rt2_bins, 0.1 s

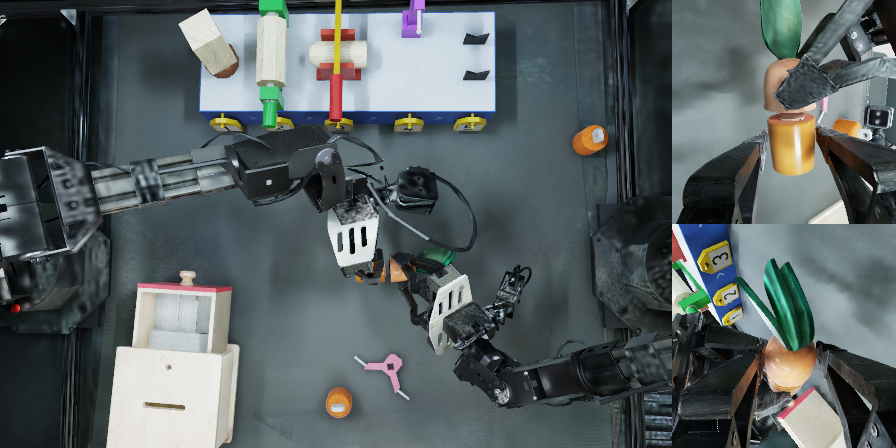R -3 -83 87, 65 52 -56, -62 -6 -78, 38. L 0 -42 93, -58 -32 -75, -78 -5 62, 36. Camera -5 -37 868, 8 6 -99, 0 -100 -6

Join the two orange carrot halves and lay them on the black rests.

0 128 129 129 127 127 130 141 128 126 128 127 128 131 152
